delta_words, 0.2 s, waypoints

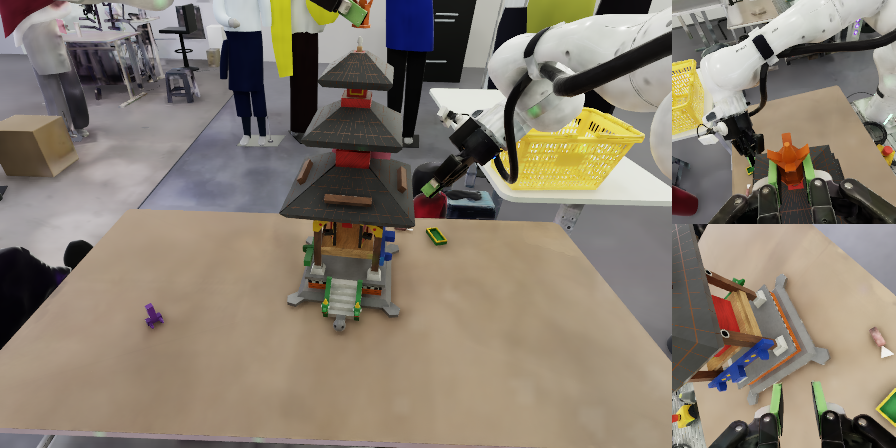R 220 411 725, -68 73 -12, 44 53 73, 30. L 33 58 628, 86 49 -11, -13 2 -99, 23. Camera 577, 1 57 82, 100 -2 0

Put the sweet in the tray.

R right 1 down 29 away 20 tipaway 8 ccw 5 tipright 2 open 1 L right 0 tipaway 0 close 23
